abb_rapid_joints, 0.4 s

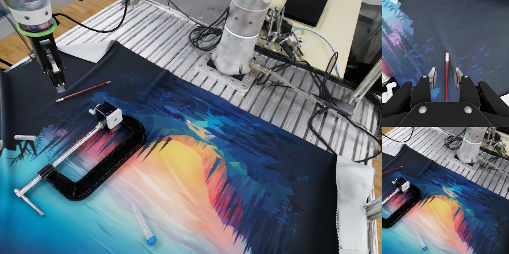R joints -13 -29 -16 106 11 44 -10, 502 -368 77, 1 -1 -100, -39 -92 0, 35. Camera 848 204 689, -57 -21 -80, -49 86 12
MoveAbsJ [-12.5,-29.3,-15.8,105.8,10.7,44.5,-10.1], vmax, fine, tool0;
g_MoveTo 34.8;

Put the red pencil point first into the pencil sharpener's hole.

MoveAbsJ [-13.8,-35.9,-14.3,106.0,13.2,50.5,-11.7], vmax, fine, tool0;
g_MoveTo 34.0;
